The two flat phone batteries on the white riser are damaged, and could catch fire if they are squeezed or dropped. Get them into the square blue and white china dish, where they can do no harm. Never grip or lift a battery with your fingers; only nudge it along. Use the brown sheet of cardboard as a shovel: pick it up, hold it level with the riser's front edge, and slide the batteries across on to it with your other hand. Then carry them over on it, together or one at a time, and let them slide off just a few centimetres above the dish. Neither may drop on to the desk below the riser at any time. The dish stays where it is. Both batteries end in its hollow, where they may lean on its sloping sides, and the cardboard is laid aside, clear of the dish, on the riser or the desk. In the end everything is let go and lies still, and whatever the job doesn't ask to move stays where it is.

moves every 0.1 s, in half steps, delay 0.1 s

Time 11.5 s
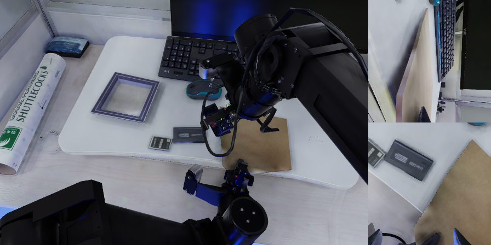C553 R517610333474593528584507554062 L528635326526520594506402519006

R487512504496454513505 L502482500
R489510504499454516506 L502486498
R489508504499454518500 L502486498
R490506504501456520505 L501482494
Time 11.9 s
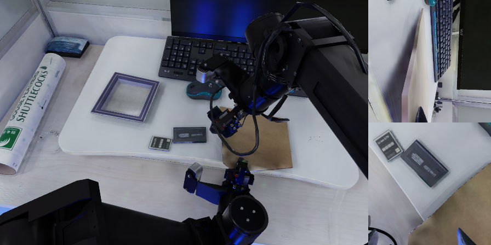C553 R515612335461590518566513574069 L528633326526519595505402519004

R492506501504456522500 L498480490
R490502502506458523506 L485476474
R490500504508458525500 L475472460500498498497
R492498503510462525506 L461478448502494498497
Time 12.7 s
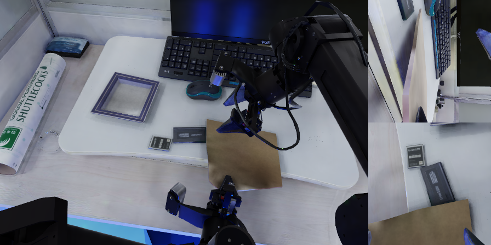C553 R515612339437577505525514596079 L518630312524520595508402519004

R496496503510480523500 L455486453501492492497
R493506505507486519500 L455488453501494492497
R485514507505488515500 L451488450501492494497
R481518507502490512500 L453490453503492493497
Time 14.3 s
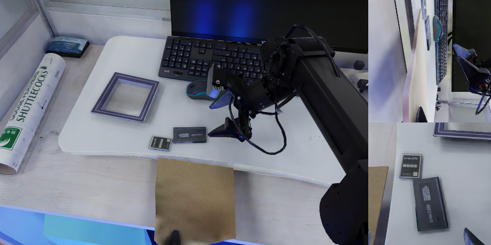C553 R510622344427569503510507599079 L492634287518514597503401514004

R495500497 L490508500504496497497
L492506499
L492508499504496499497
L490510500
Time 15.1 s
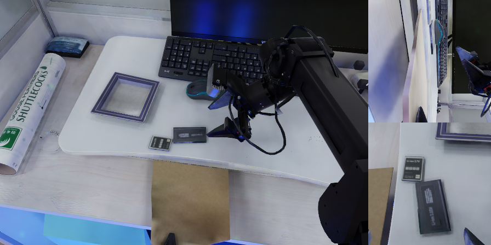C553 R510621343426567501510509599079 L491638287517512598502401511004

L496498499
L496498501
hold
hold
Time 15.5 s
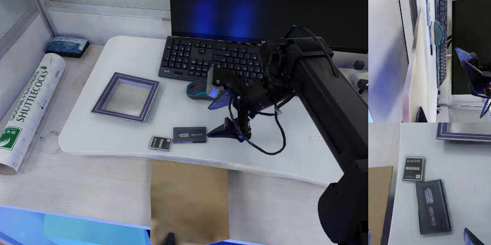C553 R510622343426567501510509599079 L490638287516511598502401511004

hold
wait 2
R492508501499500506500 L497500505502502500497
R482518503500498512500 L495502509
R465536508500496522500 L496500511
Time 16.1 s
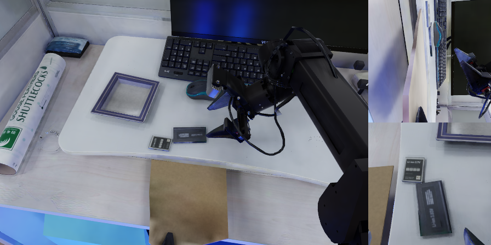C553 R509623343425566501509510599079 L489638288515510598502401510004

R451546510501496532500 L500498510
R463534508502498522500 L501500506
R467528512504498522500 L503500504
R464530512502498526500
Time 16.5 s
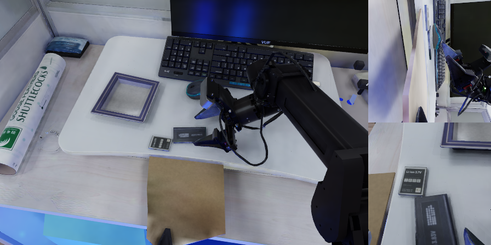C553 R502630344416554498505511599079 L488638289515510598502401510004

R469540509500498522500
R481542505500498512500 L504500499
R492522503 L504502499
R498514502
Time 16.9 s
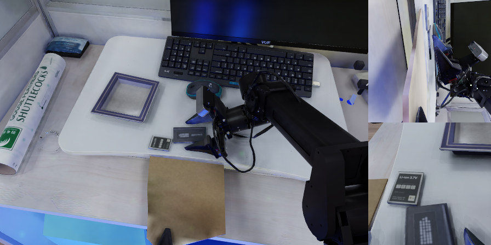C553 R497637345410544497503511599079 L489638289516510598502401510004

R499508492500504502500
R499506482
R502506473499508496500
R503508467499508494500
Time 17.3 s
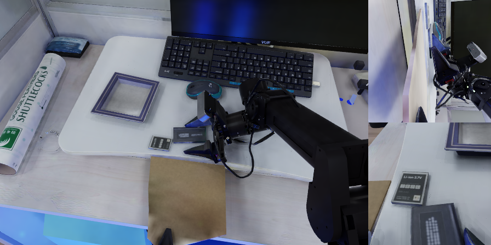C553 R496638342409541498503510599079 L489638289516510598502401510004

R503508467497510492500
R503506467497510494500
R503506467495510493500
R503506467494510491500
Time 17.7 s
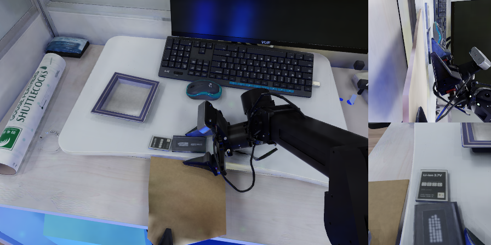C553 R496638335409541501507511599080 L489638289516510598502401510004

R502506465490508490500
R502504465488508490500
R502504463488508490500
R504506463488506488500
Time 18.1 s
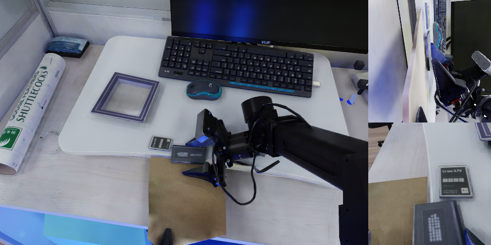C553 R496638328410544502510516598080 L489638289516510598502401510004

R504506463490504491500
R505508461493504493500
R506508462495502495500
R504508465497502494500
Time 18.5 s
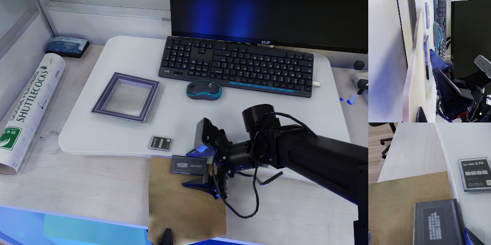C553 R496637321411546501512520597080 L489638289516510598502401510004

R504504475499502494500
R504500485
R504482497
R503466506
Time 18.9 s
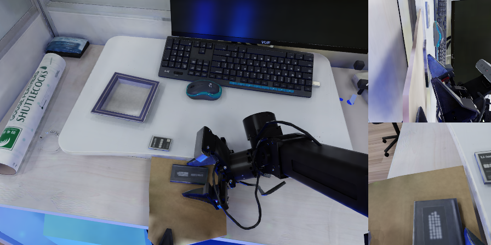C553 R497638316412548500512521597080 L489638289517510598502401510004

R496452527503504491500 L496498501
R490448546506506485500 L494498501
R494468534504504485500 L496498501
R492478536503506481500 L486496500
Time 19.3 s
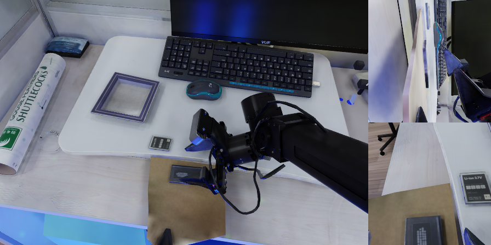C553 R495629322414551503513518597080 L489638289516510598503401510004

R488482549504508475500 L476494500498498498497
R482474560507508472500 L472492501
R486478547506508477500 L460492501496496499497
R496488535503510479500 L452496502496496501497
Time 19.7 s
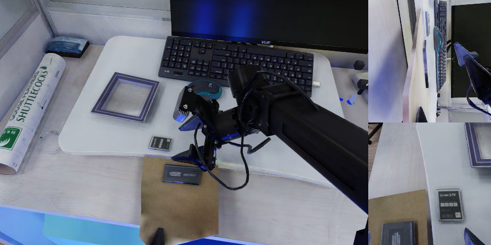C553 R491623331421561507517511598080 L484637289516512598502401511004

R500494522502508486500 L462496502
R502500512500506490500 L468500503498498498497
R505504505499504494500 L472498505
R505504505 L474500504498498498497
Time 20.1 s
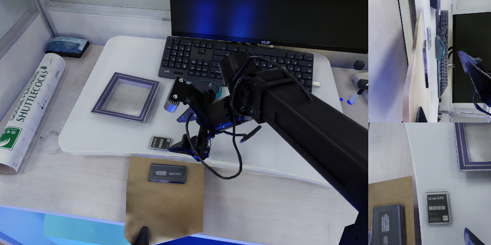C553 R491621334426566509521509597080 L477637290514513598503401513004

R505502505 L482498503
R505502507 L484500503
R505502505 L488500502
R503502506 L490498502500498498497
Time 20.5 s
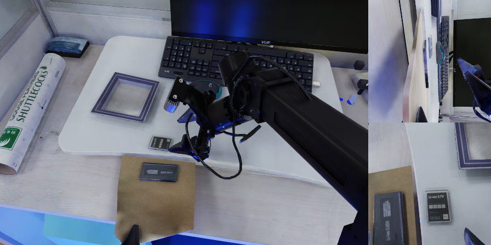C553 R491622334426567509521510597080 L473637290513514598503401514004

R503500504 L490498502
L484500503
L486500502
L494498501
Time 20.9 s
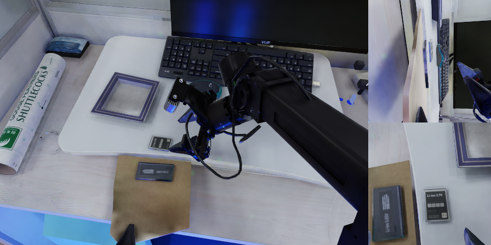C553 R491622334427567510522510597080 L471637291512514598502401514004

hold
hold
hold
R490508504501498506500 L502498502
R483518505500498512500 L506498501
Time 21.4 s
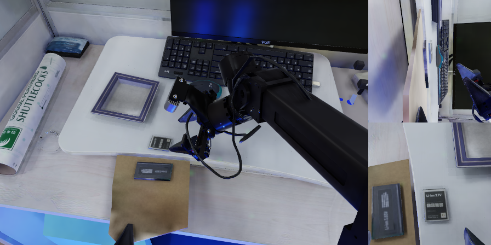C553 R491622335427567511522509597080 L470637291512514598502401514004

R463536508500496522500 L510498500
R449548511497494531500 L510500500
R443548512500492535500 L506502499
R445544509500492535500
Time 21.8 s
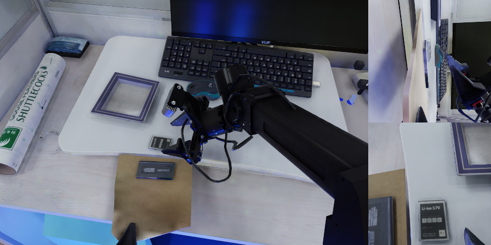C553 R485630337419557510520512597080 L472636291512514598501401514004

R461536507500494524500
R474530502501496516500
R487520496501496508500
R493514495501496506500
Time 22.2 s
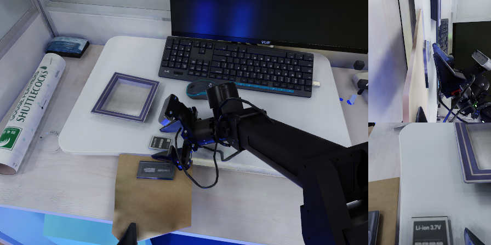C553 R480637339412547508517514598080 L472636291512514598501401514004

R493508483496496503500
R492504475496494501500
R492504463489494496500
R490504451486492492500
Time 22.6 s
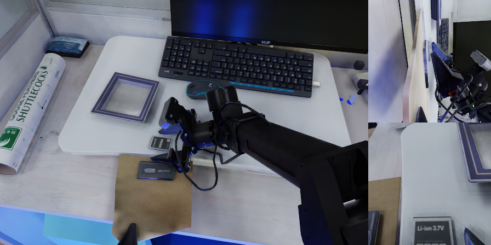C553 R479638337411545507515513598080 L472636291512514598502401514004

R491504447485492492500
R492504451486492490500
R494504452486494490500
R494504450486494490500
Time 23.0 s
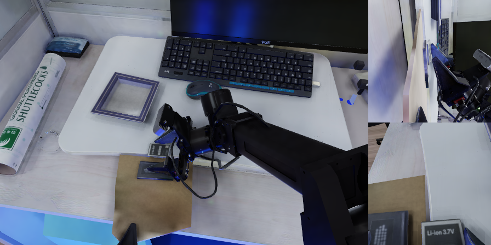C553 R477637330413549500511520597080 L472636291512514598502401514004

R494504450486496490500
R492506453488496492500
R493504457491498493500
R493504461493498497500
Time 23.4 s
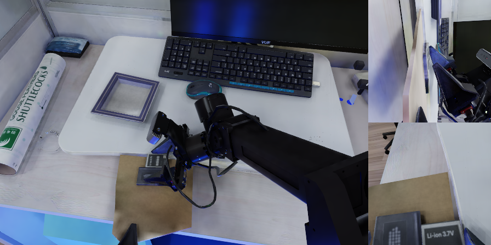C553 R476637323415553496510524597080 L472636291512514598502401514004

R496494474
R498484490
R506464499
R511448504500502500500
